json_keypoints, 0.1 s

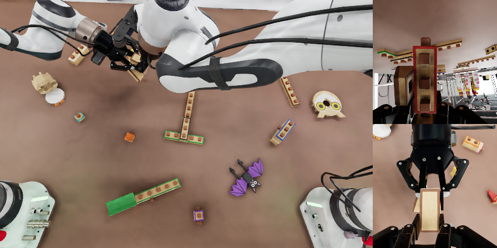R 460 130 208, 26 30 -92, 90 -41 13, 32. L 481 158 163, -35 -86 -37, 90 -42 13, 32. Camera 5 1 790, 37 -2 -93, 2 -100 3
{"right": {"points": [428.2, 94.3, 318.0, 436.3, 140.4, 204.5, 483.1, 119.1, 211.0]}, "left": {"points": [523.0, 261.5, 207.7, 504.7, 147.3, 166.3, 458.0, 169.2, 159.4]}}

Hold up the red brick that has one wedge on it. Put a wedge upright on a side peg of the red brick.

{"right": {"points": [430.1, 95.4, 318.3, 453.2, 135.2, 207.0, 471.4, 126.9, 209.7]}, "left": {"points": [522.9, 261.3, 207.7, 490.2, 153.9, 164.2, 472.3, 162.3, 161.6]}}
